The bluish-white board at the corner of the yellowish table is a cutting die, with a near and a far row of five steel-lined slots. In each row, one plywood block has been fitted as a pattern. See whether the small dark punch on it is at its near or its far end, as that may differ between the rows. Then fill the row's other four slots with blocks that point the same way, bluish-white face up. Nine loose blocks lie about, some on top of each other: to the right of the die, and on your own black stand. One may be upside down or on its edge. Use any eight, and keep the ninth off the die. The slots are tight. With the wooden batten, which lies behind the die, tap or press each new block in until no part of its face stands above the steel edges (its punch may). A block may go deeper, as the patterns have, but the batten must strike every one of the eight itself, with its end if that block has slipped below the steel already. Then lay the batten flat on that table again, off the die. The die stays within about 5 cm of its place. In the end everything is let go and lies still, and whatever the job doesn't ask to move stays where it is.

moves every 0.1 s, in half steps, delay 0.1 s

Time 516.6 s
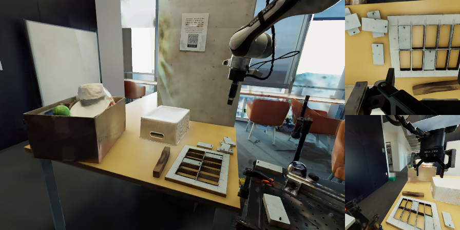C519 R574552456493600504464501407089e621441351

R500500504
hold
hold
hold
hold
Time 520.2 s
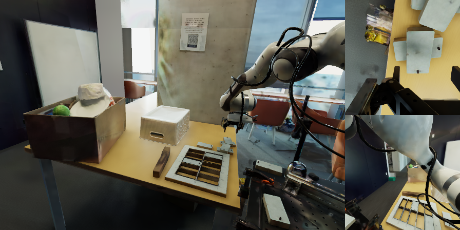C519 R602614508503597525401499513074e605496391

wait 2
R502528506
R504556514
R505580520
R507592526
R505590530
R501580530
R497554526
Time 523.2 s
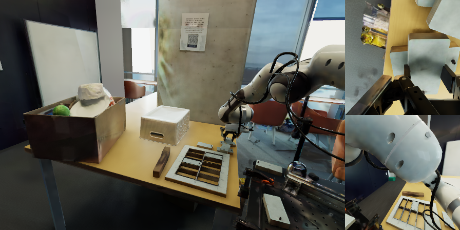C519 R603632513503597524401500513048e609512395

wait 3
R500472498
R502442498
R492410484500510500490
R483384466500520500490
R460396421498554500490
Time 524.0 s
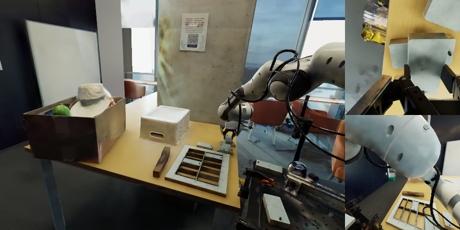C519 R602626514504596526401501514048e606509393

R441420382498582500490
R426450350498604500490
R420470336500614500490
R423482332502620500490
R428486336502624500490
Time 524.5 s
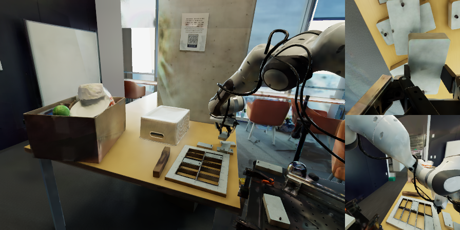C519 R586615493520596519427502569048e588497378

R428490338502628500490
R426494340502632500490
R424502348502632500490
R422510354502630500490
R441524388502602500490
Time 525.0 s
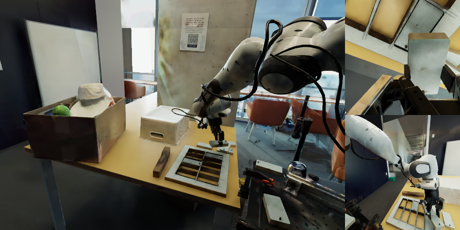C519 R571614466530595501493501600048e575495363

R458536421502578502490
R479552457500546502490
R491562478498526504490
R492568492498512504490
R488570498498506506490
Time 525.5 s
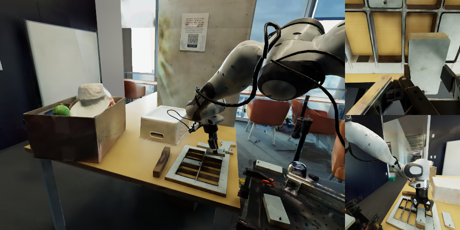C519 R566620453531595491532498595048e571498358

R484552504498504508490
R484536508500502510490
R482520512500502510490
R480512511500502510490
R480510509500500510490
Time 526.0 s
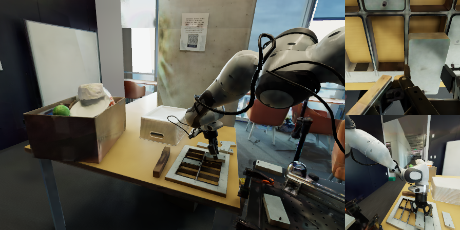C519 R566626452532594490534498594048e571502360

R482510508500500510490
R486510506500500510490
R492506504500500506490
R496502502
hold
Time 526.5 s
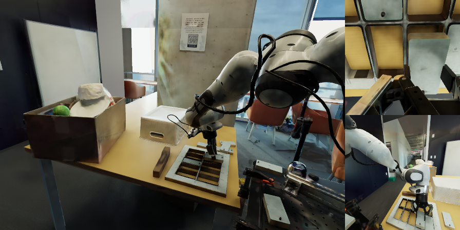C519 R564628453529595490535499594048e572503361

R498498498
R498498496
R500498496
R500496496
R502496498
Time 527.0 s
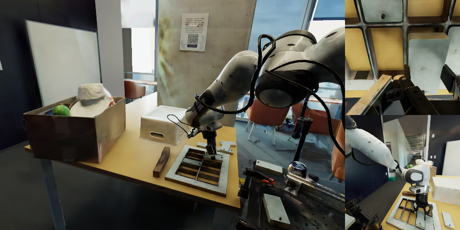C519 R564628453528595490535500594048e572503361

R502496498
R502496498
R502496496
R502498496
R504498496
R504498496
R504500496
R502500496
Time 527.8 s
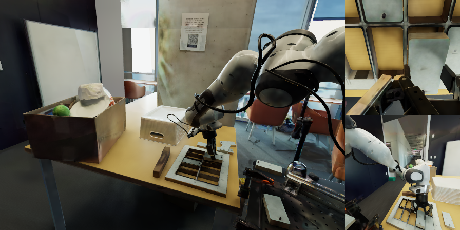C519 R564628453528595490534500594048e572502361

hold
hold
hold
hold
hold
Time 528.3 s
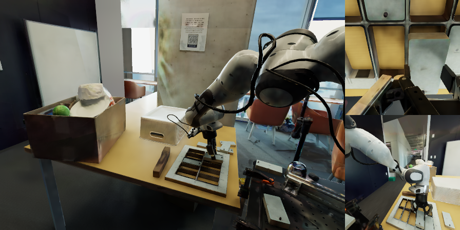C519 R564628452528595489534500594048e572502361

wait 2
R500504504
R498510506
R498512506
R498514506
R498514506
R498514506
R498514508
R498512508
R500512508
R498510508
R498508508
R496504506
R496502504
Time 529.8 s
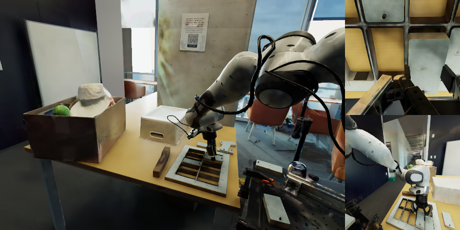C519 R564630453528595490534500594048e572503362

hold
hold
hold
hold
R502498498
R502498496
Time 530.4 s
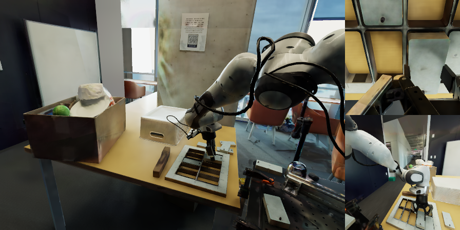C519 R563630454528595490534500594048e572504362

R502498496
R502498496
R502498496
R502500496
R502502496
R500504496
R500506498
R498508498
R496508500
R496510500
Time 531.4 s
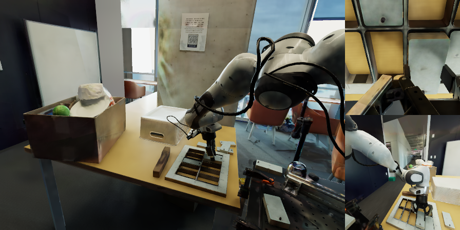C519 R563630453528595490534500594048e572504362

R496510502
R498512504502500504490
R498512504502500508490
R498514504504500510490
R500516504504498512490
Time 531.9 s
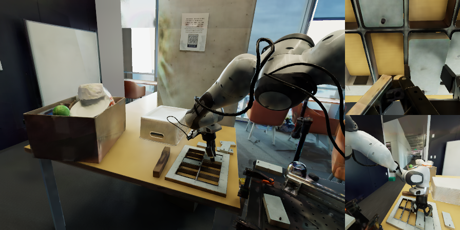C519 R563631453527596489535500593048e572505362

R500512502504496510490
R500510500504496508490
R500510500504496506490
R500510500504496506490
R500510500504496506490
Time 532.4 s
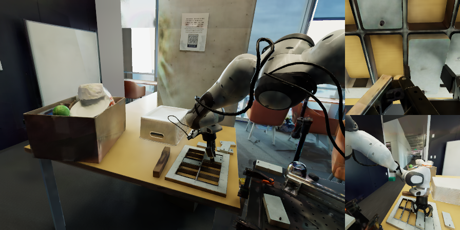C519 R563632453526596490536501593048e573504362

R500510500504496506490
R502508500502498504490
hold
hold
hold
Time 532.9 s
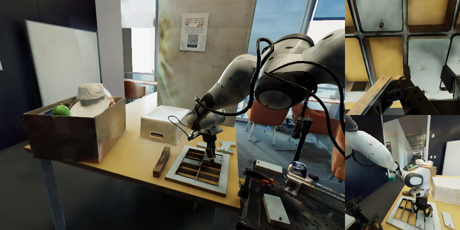C519 R563633454524597491535500594048e573504362

hold
hold
hold
hold
R502498498500498500514
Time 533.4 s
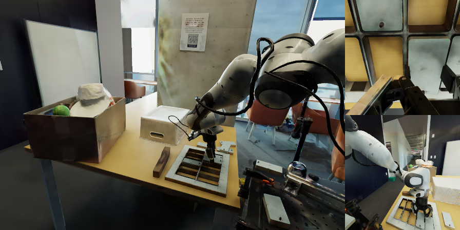C519 R563633454523597491535500594048e573504362

R502498498500500500513
R502498500500500500513
R500498500500500500508
R496496502
R494496502
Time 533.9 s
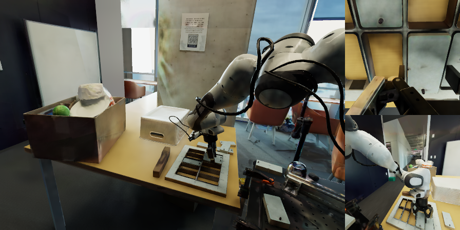C519 R564633453523597491535500594061e573504362

R494496502
R496498500
hold
hold
hold
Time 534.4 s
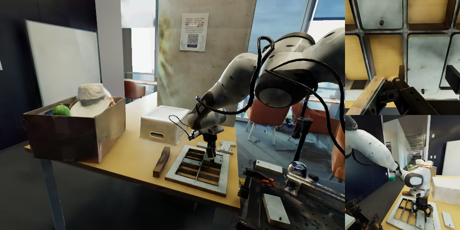C519 R563633453523597491535500594061e573503362

R500472502
R500444502
R504422514500480498500
R509408522500460496500
R515420532500424496500
R517436538500398494500
R521456547500378494506
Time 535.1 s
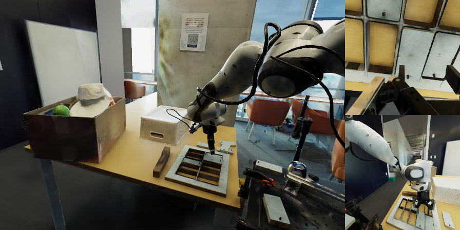C519 R562621459523597498511499599061e574496361

R519468551500370492507
R519474553500366494509
R516474556498364494500
R518472559498364494505
R518470563498364496500
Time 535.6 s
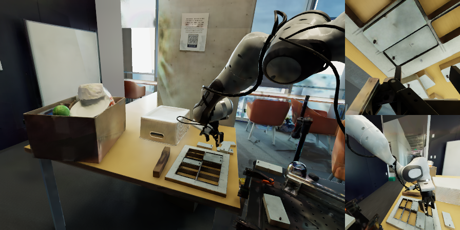C519 R564616471518596521427499569071e579488364

R516470560498366496500
R516472560498368498500
R516476558500372498500
R516480558500376498500
R518486557502378498500
